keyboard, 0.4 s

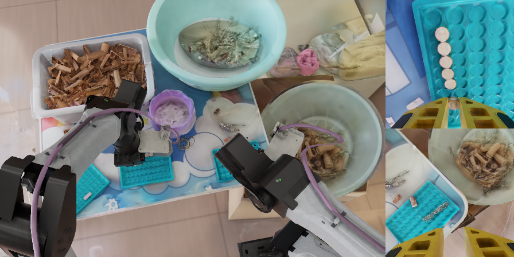R 169 723 219, 27 82 50, 87 0 -48, 17. L -143 826 270, 7 100 -1, 10 -2 -99, 9. Camera 857, 0 92 38, 100 0 0

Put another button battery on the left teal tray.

L> f1 x6
